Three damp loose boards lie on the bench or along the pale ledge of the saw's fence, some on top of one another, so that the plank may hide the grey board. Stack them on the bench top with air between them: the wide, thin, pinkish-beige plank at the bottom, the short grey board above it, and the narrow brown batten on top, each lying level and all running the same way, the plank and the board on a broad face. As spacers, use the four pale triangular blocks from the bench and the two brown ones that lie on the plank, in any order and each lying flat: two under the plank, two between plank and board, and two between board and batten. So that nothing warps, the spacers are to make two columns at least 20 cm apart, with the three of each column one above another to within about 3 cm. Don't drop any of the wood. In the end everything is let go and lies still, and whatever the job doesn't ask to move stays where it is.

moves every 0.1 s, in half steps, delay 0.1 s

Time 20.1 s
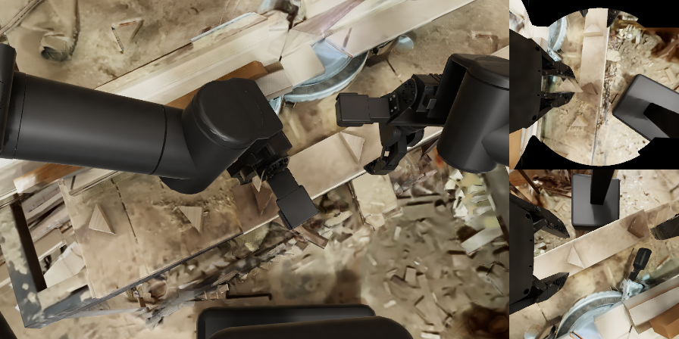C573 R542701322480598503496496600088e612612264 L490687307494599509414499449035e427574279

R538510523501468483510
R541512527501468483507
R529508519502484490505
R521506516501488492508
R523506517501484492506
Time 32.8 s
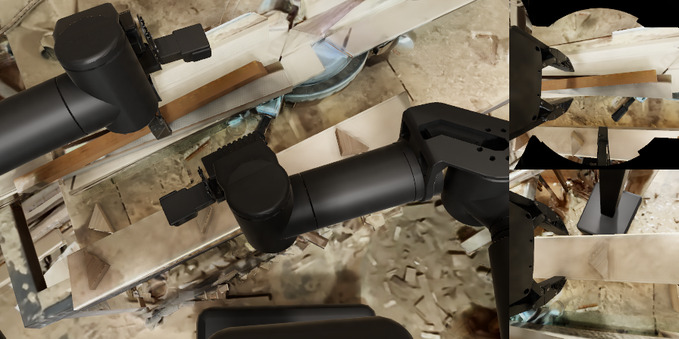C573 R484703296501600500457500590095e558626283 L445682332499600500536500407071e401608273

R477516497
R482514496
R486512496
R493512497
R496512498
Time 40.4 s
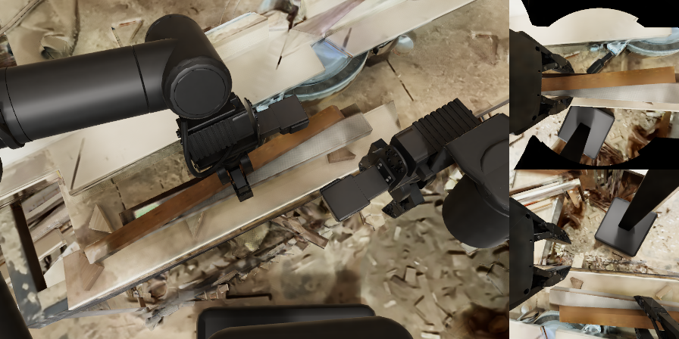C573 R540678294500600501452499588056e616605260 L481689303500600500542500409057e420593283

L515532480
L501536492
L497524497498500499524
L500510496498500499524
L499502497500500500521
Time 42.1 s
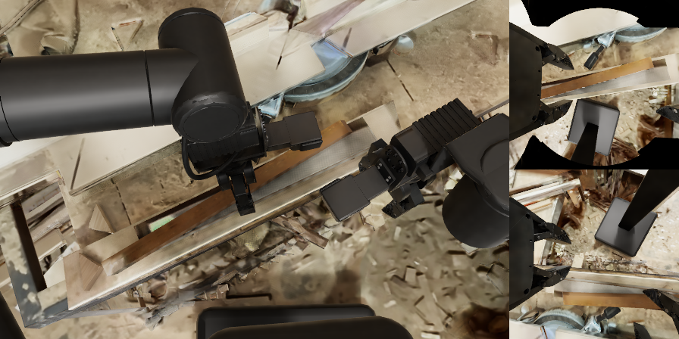C573 R540678294500600501452499588056e616605260 L481682299500600499520499402079e421583280

Re499490502 L443488481500530500500
R474500499e476492524 L435496478498524499500e434472456
R448500503501498498500 L435500478500522500500e436458446
R431500502 L426500485501522503495
R429500502 L427504481499522502495
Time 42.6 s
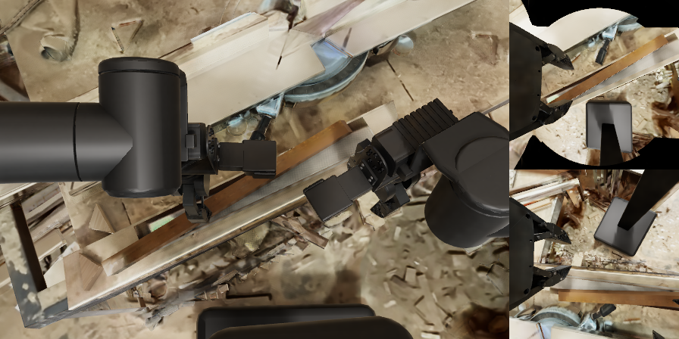C573 R534678294500600501452500588056e610604266 L466680295500600500495500400079e405581271

R428500501 L428506479500524500495
R426502500 L430506480500526500500
R428502501499498502500 L429508477500524500500
R428502501 L430508480500524500500
R428500501 L431506478499524502500
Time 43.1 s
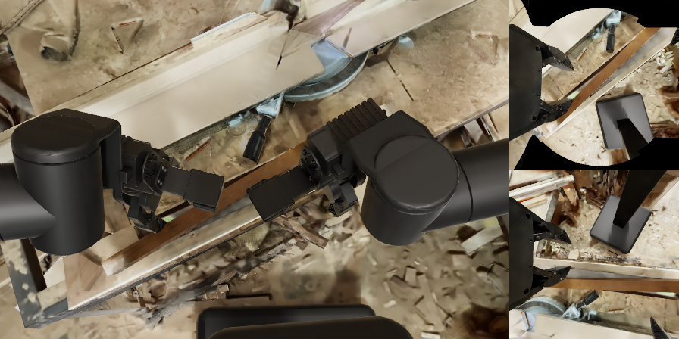C573 R516678295500600501451500587056e593606278 L449681292500600500472500404074e388580253

R428500501500498500500 L430506480499524502500
R429502502 L432506481498524499500
R430502500 L432508481498524499500
R428502499 L431508487501522498500
R428500499 L432508490501522498500
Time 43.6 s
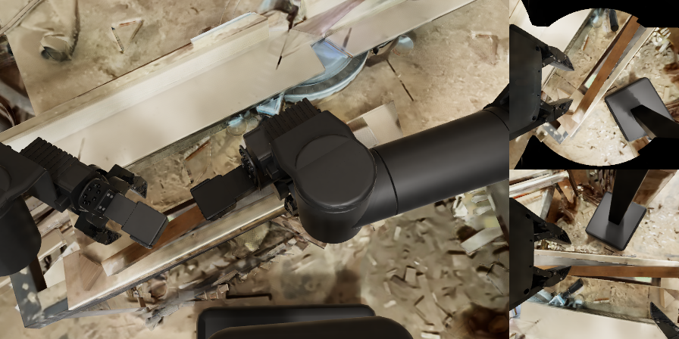C573 R498679296500600501450499587056e575607284 L432683287499600499449499414074e376586232

R430500500500498500500 L434514495501524498495
R430500500 L428516499502526501495
R436502500 L429528497501528503495
R445502500 L435534500501528503500
R470500500 L459524499499518502500
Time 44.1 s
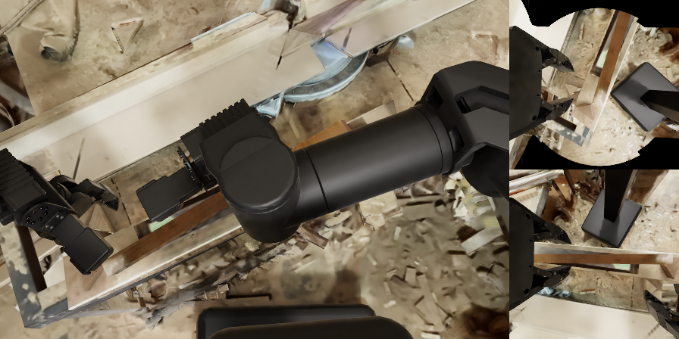C573 R481679296500600501449499586056e559607286 L417688285500600501428501430070e375583222

R489500500 L471526502497514501500
L477530507500518500500
L479530508500518500500
L484522506500514500500e492534503
L490520507500510500500e493536501
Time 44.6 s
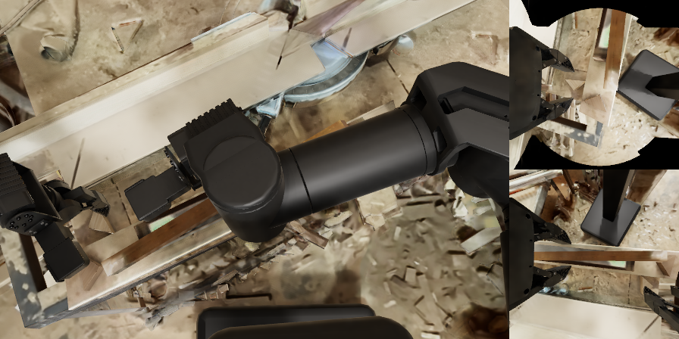C573 R479679296500600501449499586056e556607286 L411695286499600500418499443069e374586224

L494516508500508500500
L497514507
L497512507500504500500
L495512507500506500500
L495512507501506498500
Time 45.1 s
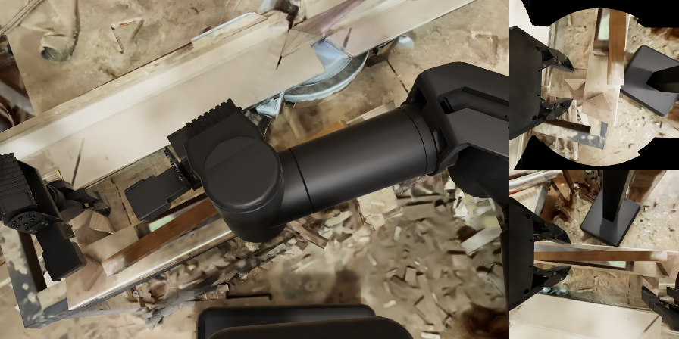C573 R479679296500600501449499586056e556607286 L409699287499600500414499448069e373594224

L496512505500506500500
L498508505
L500502504
Le502492501
hold
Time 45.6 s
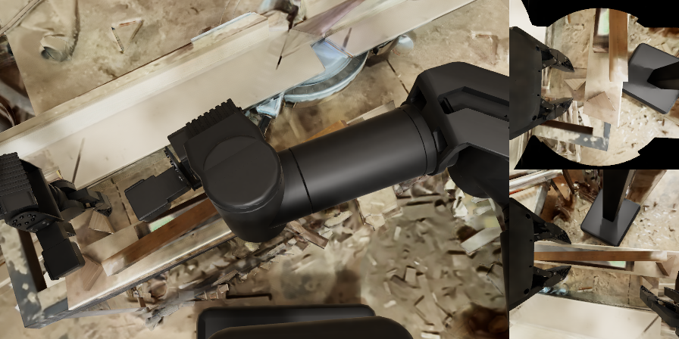C573 R479679296500600501449499586056e556607286 L409701288499600500413499452069e372598224

hold
hold
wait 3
R499516497 L500512500500494500500
R500532496 L502526501500490500500
R502540495 L503534497500492500500
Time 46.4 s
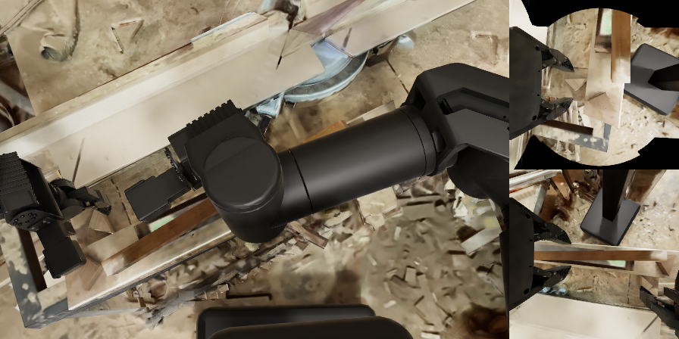C573 R478680296500600501449499586056e556608286 L409702288499600500414499449069e372599224

R504538495 L503536497501494498500e497540492
R503534497 L503534499
R502532496 L501534498
R501520498498498499460 L503520499500500500460
R501510498498498499460 L503506499500498500460
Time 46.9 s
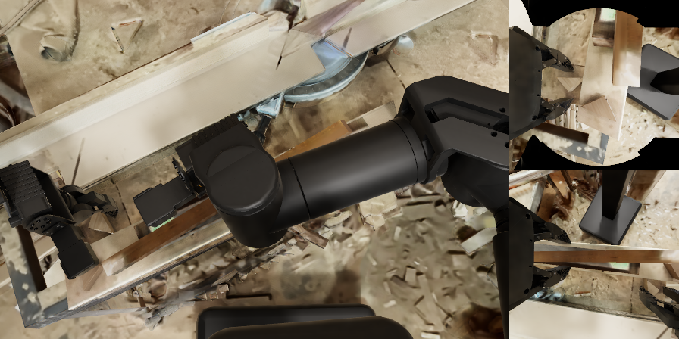C573 R478688295500600501449499586051e555613286 L409710288499600500416499446065e372609222

R502502501500500500462 L502500501500500500460
R504502500500500500481 L503500499500502500473
R504502500500500500482 L502500501501500498481
R503502499501500498482 L502500501501500498481
R502502501501500498482 L499502497499500502481e501506498
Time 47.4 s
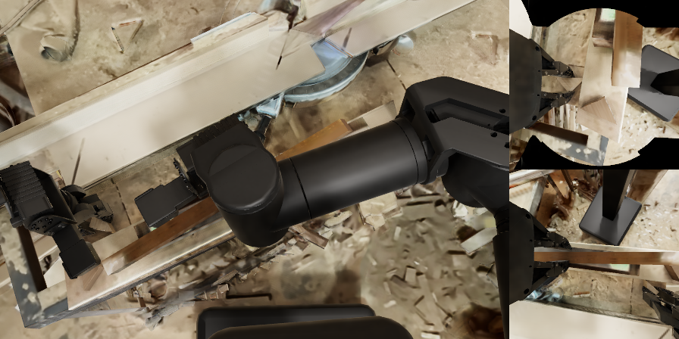C573 R478688295499600501449499586028e556614286 L409711288500600501416500446035e372610222

R502494501 L499494502
R503488499 L501486507
R500474500 L499464506
R497464501 L496448505
R497450503 L493430501
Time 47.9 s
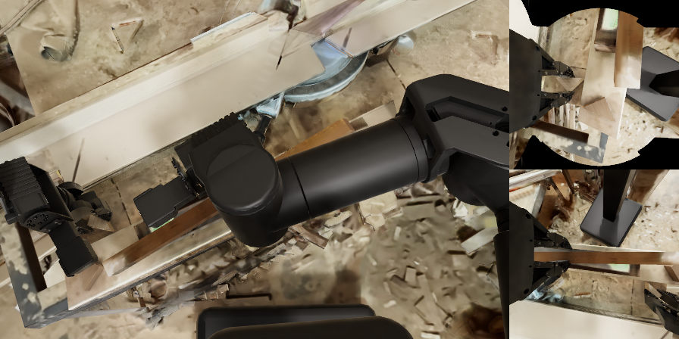C573 R479686295501600500449500586028e556612286 L409706289500600500416500445034e372605223

R497444501 L496422498
R496462505 L496448505
R498484505 L497482503
R499496502
R499496502
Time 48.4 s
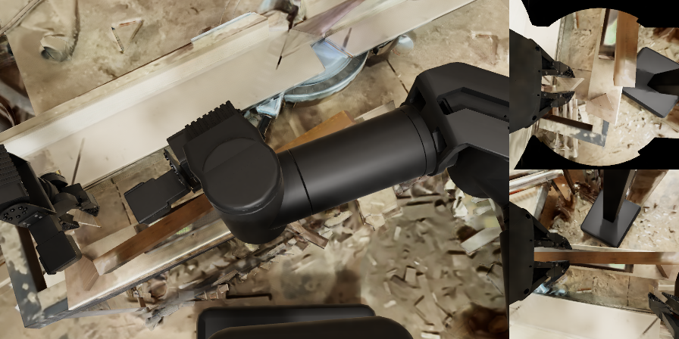C573 R479679295500600501448500586028e556607286 L409695289499600500416499445035e374588225

R499496502
R499496502
R499496502
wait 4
R524500506 L506472487
R549500513500502500490 L512446477
R541500511 L505454485
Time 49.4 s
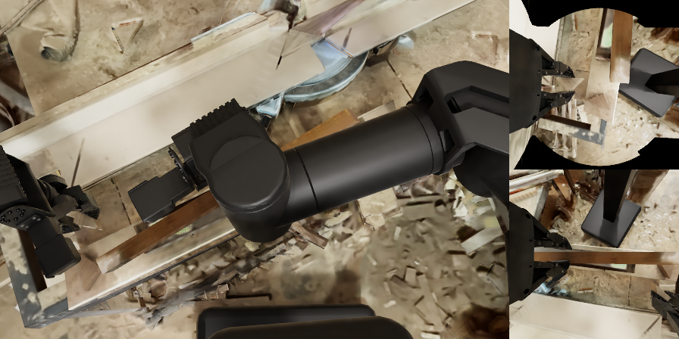C573 R482678296500600501449499586028e558607286 L410691287500600500416500446035e374585224

R543500510 L522468494500506500490
R558500512500500500490 L544470500500510500490
R573502519 L563476506501510498490
R572504516500502500490 L572488505501506498490
R572504516 L575496503501506498490
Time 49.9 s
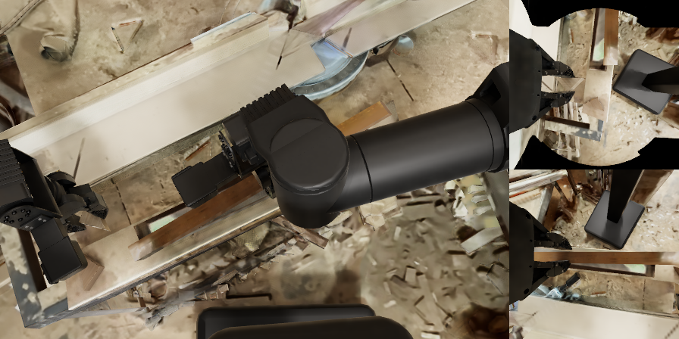C573 R496678300500600501450499587028e573606285 L419683286499600500413499450035e376581225

R571502518500502500490 L577496503
R570502520 L575498503500504500490
R571502518500502500490 L576498501500506500490e525470561
R572502516 L574500500498508499490
R572502516501502498490 L572500501497506501490
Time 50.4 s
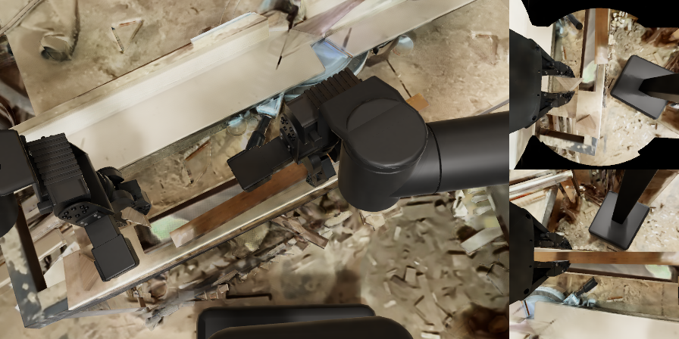C573 R513678304499600500451499587028e590605279 L438682287500600501412500453035e379582236

R571502518 L570502500499506502490
R571502518500502500490 L572504501500508500490
R573502517500504500490 L567512501500508500490
R573504517 L562520503500510500490
R572504516 L536530498499508502490
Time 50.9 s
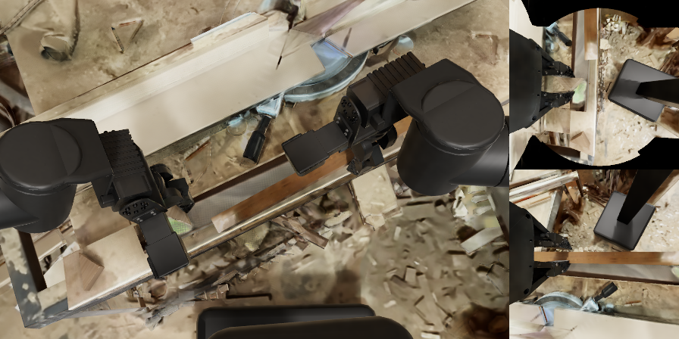C573 R531678309499600501453499588028e605604270 L456683288500600500409500459035e389574252

R571502518498504499490 L511536500
R573502519 L499522502500500500524
R573502519 L497508501500500500524
R573504517 L497502503500500500520
R573502517501504498490 L497500503500498500508
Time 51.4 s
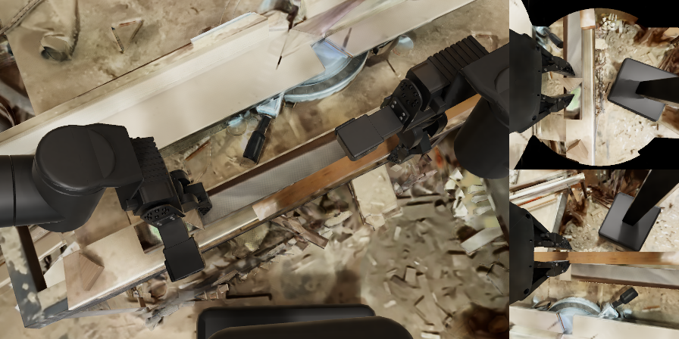C573 R548678313499600500454499589028e616603260 L459688287500600500408500462052e394574258

R571502518 L497470503500500500500
R571502518 L498440504
R545504511 L501452507
R546504509500504500490 L477474497504506500500
R555502513 L451482476500508500500
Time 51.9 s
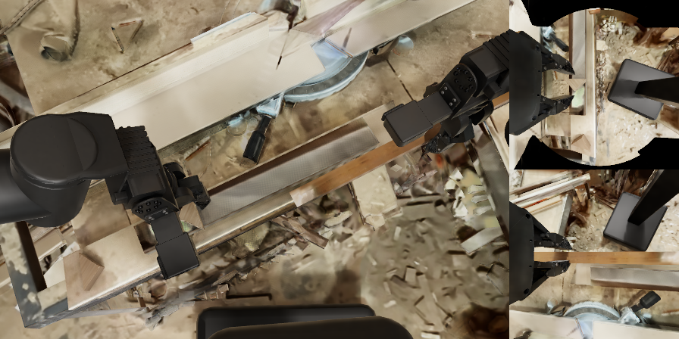C573 R563678317500600501455499590028e622603252 L458680287499600500407500463057e391573252

R569502517 L439488469500506500500
R561502516498504499490 L439498471e436554422
R552504512 L439504469501502498500e439572416
R548504510 L442506468499502497500
R541502507 L441506470501504498505
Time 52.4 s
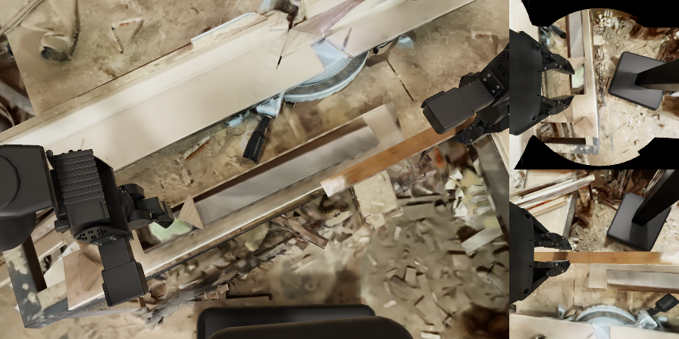C573 R576678321500600500457499590028e625603248 L443679279499600500405499468057e378583235

R536502507 L450508476501504498505
R520502504 L477504488
R508504501 L457500488e517396472
L437506474501502503500e524380465
L425512467
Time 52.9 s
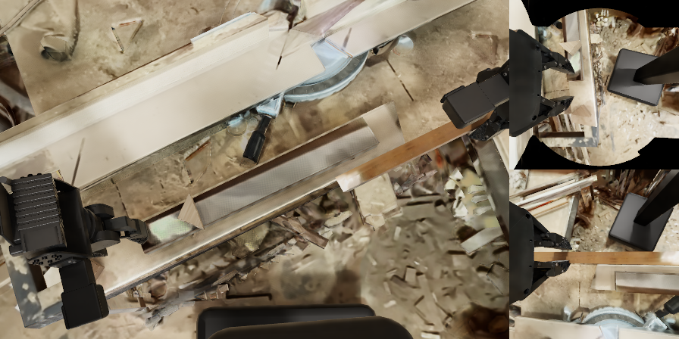C573 R582678322500600500457500590028e626603246 L432681273501600501404501471061e374587220

L431516468499502502500
L455510482
L464510486499502502500
L467514485
L465516485
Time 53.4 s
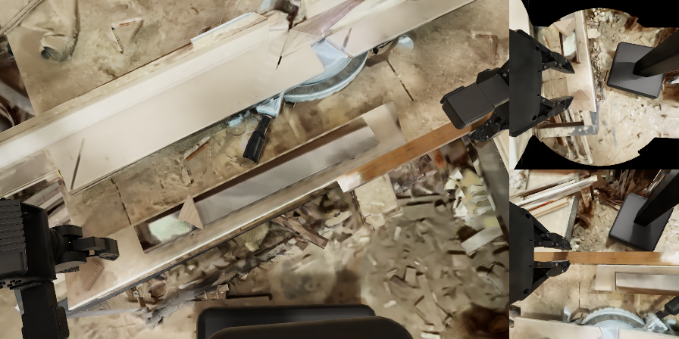C573 R582678322500600500457500590028e626603246 L420684267500600501403501474061e378574213

L473512488499502502500
L480514491
L486514496
L490514498500502500500
L492514499
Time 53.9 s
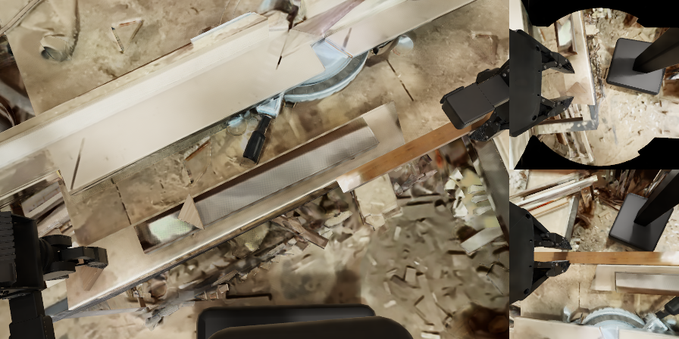C573 R582678322500600500457500590028e626603246 L415688265499600501403500476061e378573212

L493514495
L493512495
L495512498500502500500
L496508500
L498504499
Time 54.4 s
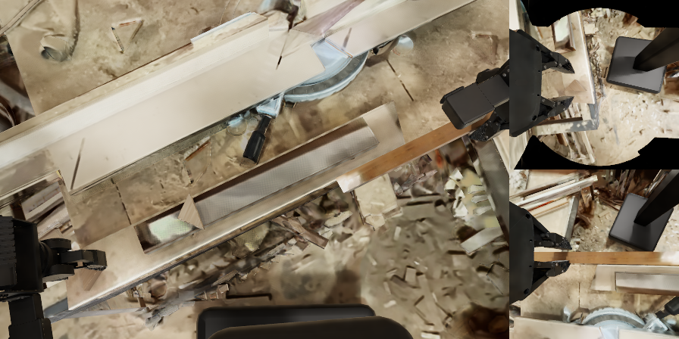C573 R582678322500600500457500590028e626603246 L414690264500600501403500477061e378574212

hold
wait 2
L498524499
L500546500
L503550497
L501544498
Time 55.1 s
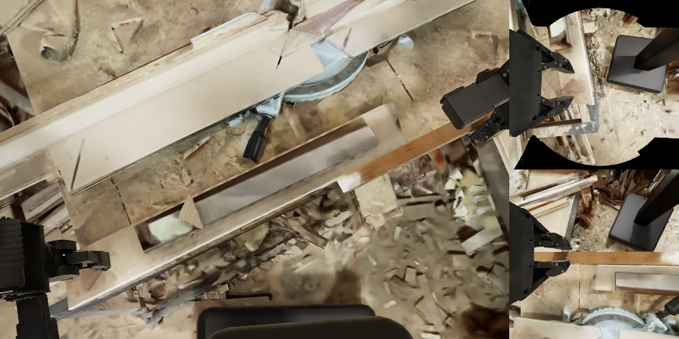C573 R582678322500600500457500590028e626603246 L413696264500600501402500478061e376577214

L499526497498498499460
L499510497498498499460
L497500501500500500462
L500500500500500500481
L500500500500500500481
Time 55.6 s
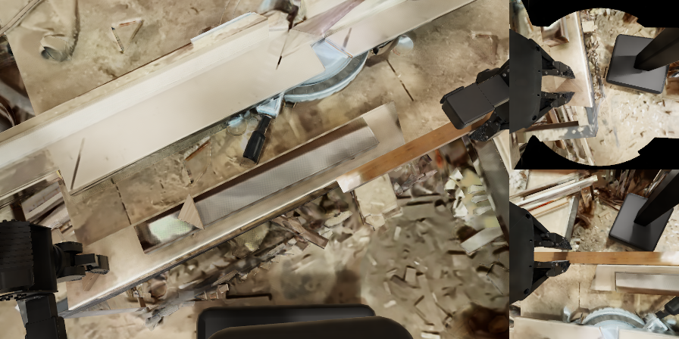C573 R582678322500600500457500590028e626603246 L413701264500600500403500477035e375581215

L499500502499500502481
L499478502
L502458501
L498424504
L499400502
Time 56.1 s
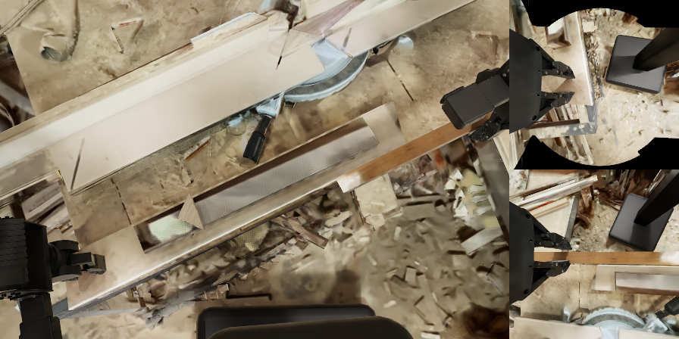C573 R582678322500600500457500590028e626603246 L414695264500600499403500477035e376578214

L497432507e528442477
L497478507e514474493
hold
hold
hold
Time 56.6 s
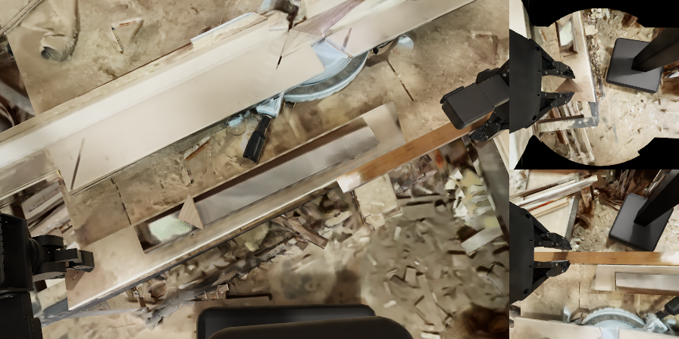C573 R582678322500600500457500590028e626603246 L413684264500600500403500477035e380569211

hold
L505476502
L513454506
L533464519502498501490
L552484530
L569496528
L569498528
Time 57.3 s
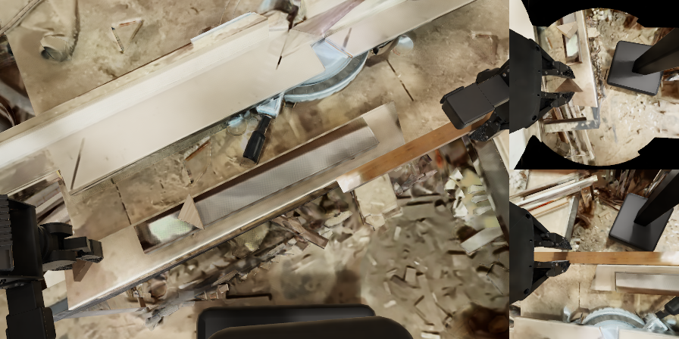C573 R582678322500600500457500590028e626603246 L421678268499600500403499475035e380569214

L569500528
L570500529
L570500529499500497490
L571500527e505522568
L569500526499498497490e526482575
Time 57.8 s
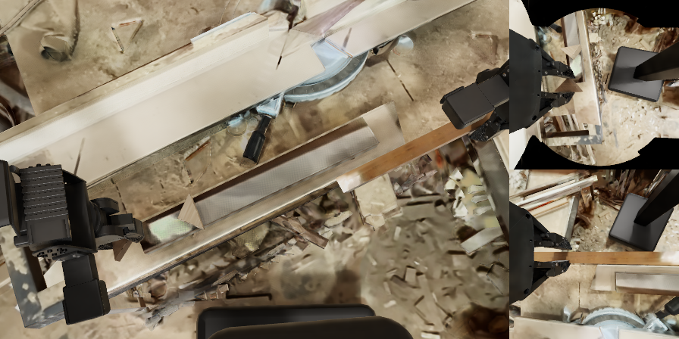C573 R582678322500600500457500590028e626603246 L437677276499600500403499475035e377579228

L565502526
L563502526
L562502527
L563500530
L563500530500498500490
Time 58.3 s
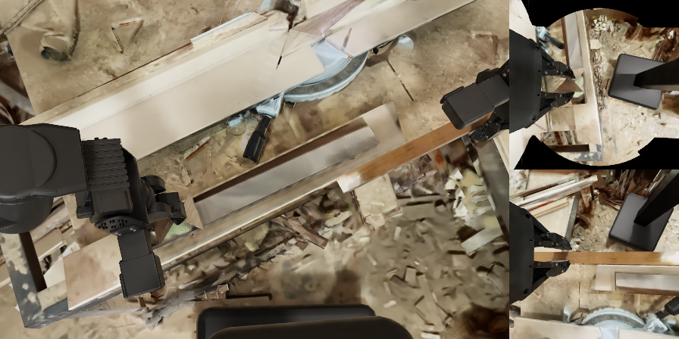C573 R582678322500600500457500590028e626603246 L454677283500600500403500474035e388572247

L562500532
L563500530
L565500531
L565500531
L564498533502498501490
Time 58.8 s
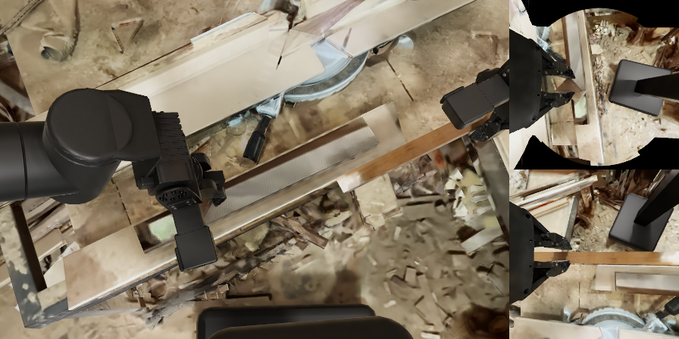C573 R582678322500600500457500590028e626603246 L470677291500600500404500473035e403567261

L564498533
L566498534
L566500534e552514540
L564500533500498500490e551518538
L566500529
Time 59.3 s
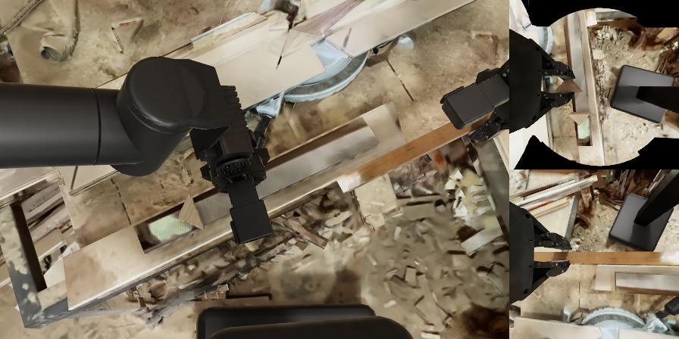C573 R582678322500600500457500590028e626603246 L486677299499600501404499472035e417568272

L565498531
L564498533500498500490
L564498533
L565498531
L565500531498498499490
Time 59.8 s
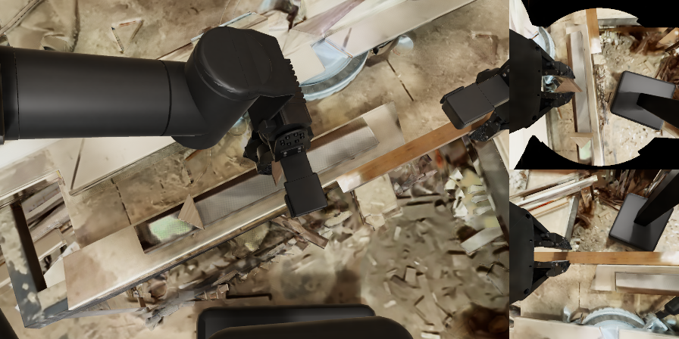C573 R582678322500600500457500590028e626603246 L502676307499600501404499471035e431572279

L567500532e545540526
L567502532e543548526
L569506528501498498490
L564514528
L554516526500496500490e543550517
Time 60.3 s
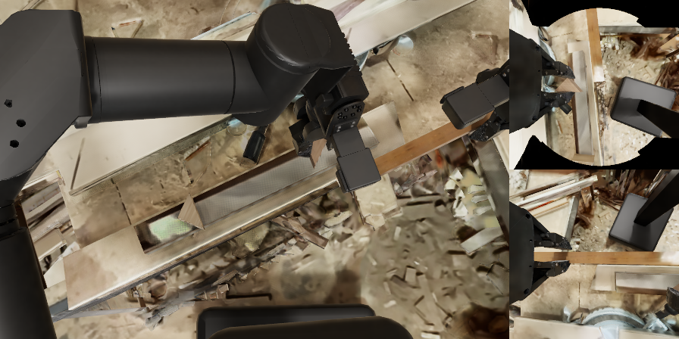C573 R582678322500600500457500590028e626603246 L519677314499600500405499470035e444580284

L536514518e522548514
L529520508
L520524509
L515526506
L510522507e501540507
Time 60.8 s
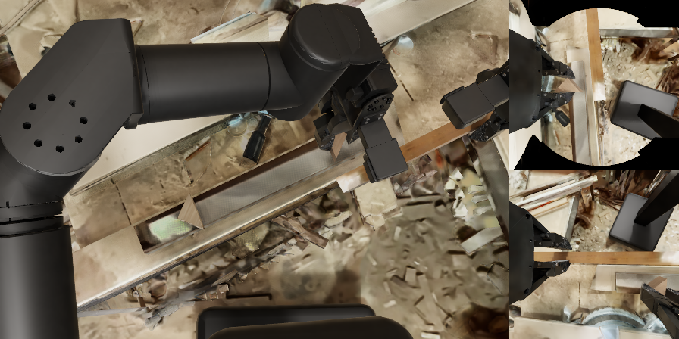C573 R582678322500600500457500590028e626603246 L527682318499600500405499468035e451589287

L507516505e495542507
L507514499
L501512503
L498512504
L497514501e489528504
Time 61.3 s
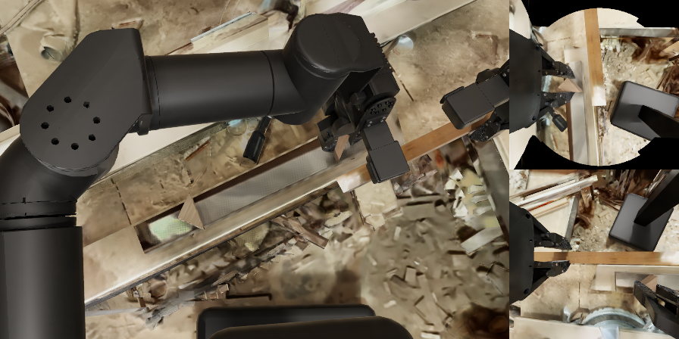C573 R582678322500600500457500590028e626603246 L528686319499600500405499468035e452596288

L497516501e489532504
L501510498
L500502500498498499524
L498498504500498500524
L497500501500498500520
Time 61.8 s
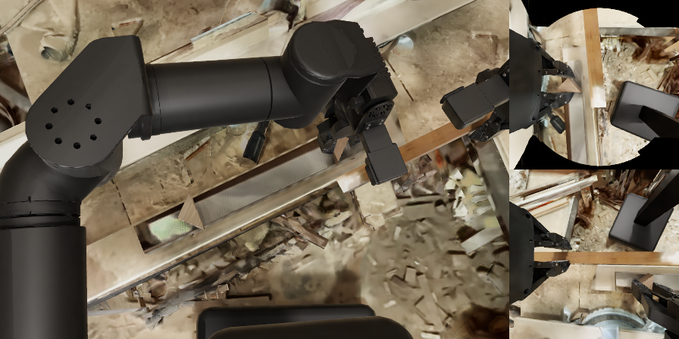C573 R582678322500600500457500590028e626603246 L529688319499600500405499468043e451600288

L497500501500498500508
hold
hold
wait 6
L500470500
L500440500
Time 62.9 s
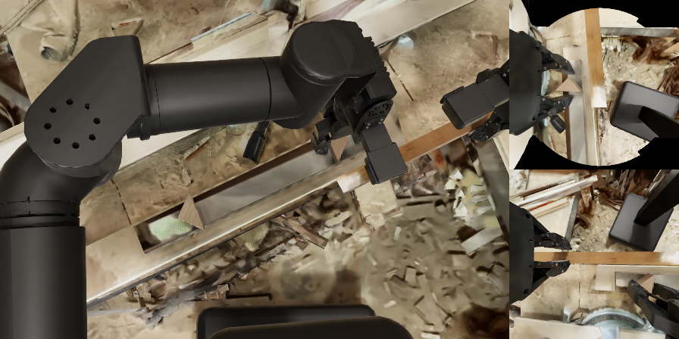C573 R582678322500600500457500590028e625603246 L528687318499600500406499467057e450599288

L502448505
R476498494 L477466498
R450498489 L450470489e442494498
R430496485 L436470491e427494496
R428496484 L440478487
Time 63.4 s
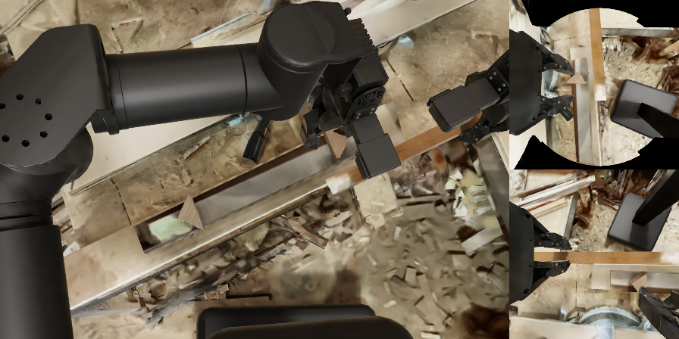C573 R576678321500600500458500591028e624603248 L521677318499600500406499467057e442594287

R428494486 L434484486
R428494486 L433484488
R428494486 L431488487
R428494486 L431490487
R428494486 L429490488
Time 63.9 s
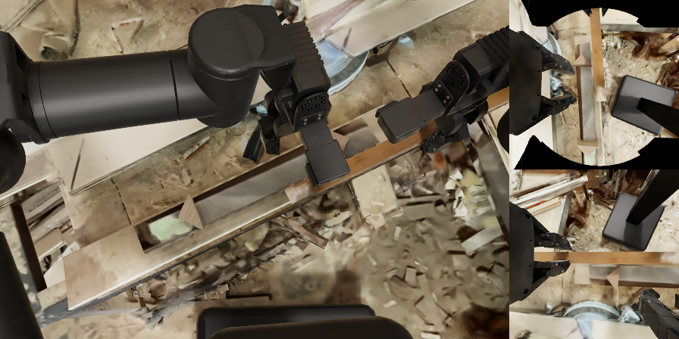C573 R559678317500600500458500591028e619603255 L505673314500600500406500467057e425592284

R430496485 L429488486
R430496485 L431488487
R428496484 L431488487
R428496486 L431490487
R428496484 L431490487
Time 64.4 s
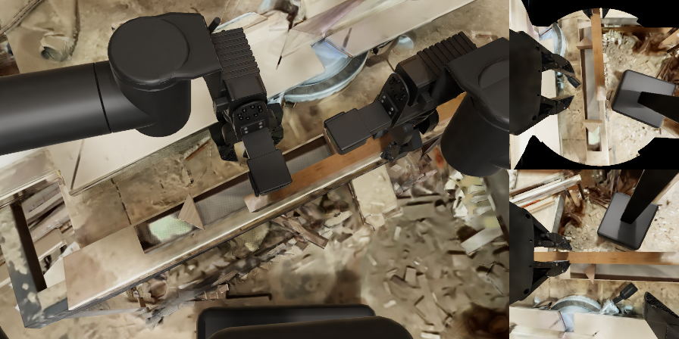C573 R542677313500600500458500591028e611603265 L488670311500600500406500467057e409590277

R428496484 L431490487
R428494484 L431488489
R428496484 L431488487
R428496484 L431490487
R428496484 L431490487
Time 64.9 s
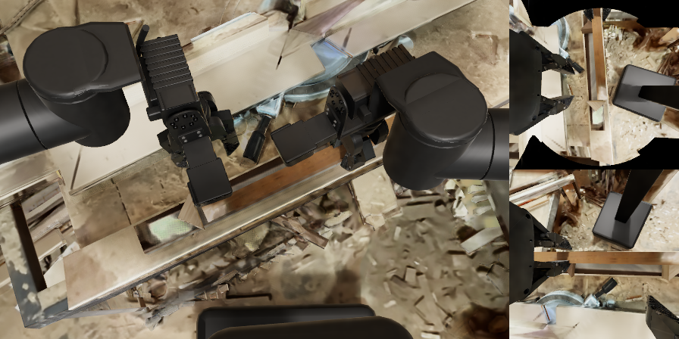C573 R525676310500600500457500591028e599603275 L470667307499600500406500467057e395590266

R429496486 L431490487
R429496486 L431488487
R430498485 L433488488
R430500485 L439490490
R430502485 L443492490
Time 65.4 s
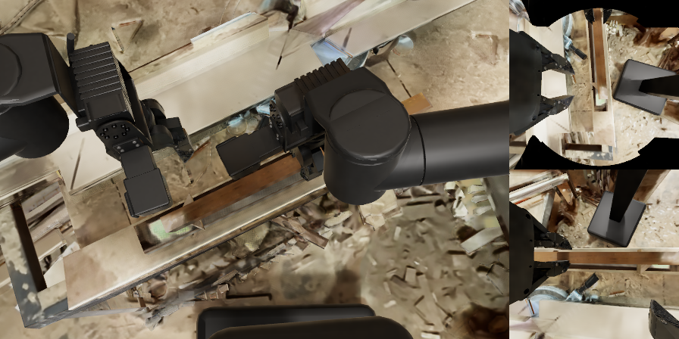C573 R508676306500600500457500590028e583604282 L453664304499600500406499467057e385592254

R436510487 L449492491e478498462
R442518488 L455494493e482496466
R466528492 L460494496
R488534497 L464494497
R503524499500502500524 L480496500
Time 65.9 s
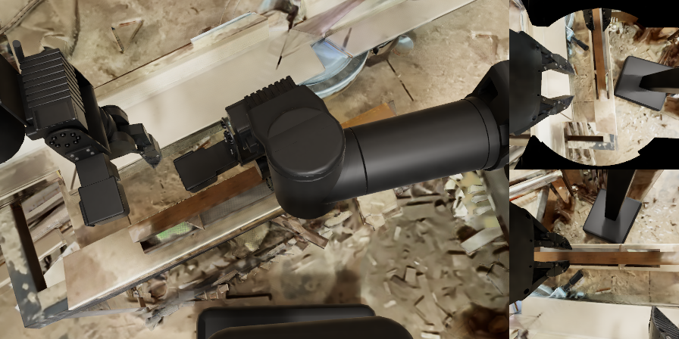C573 R495680303500600501457499590028e571607285 L442662302499600500405500468057e380593246

R501508498500502500524 L493498501
R500500500500502500520
R500500500500500500508
hold
hold
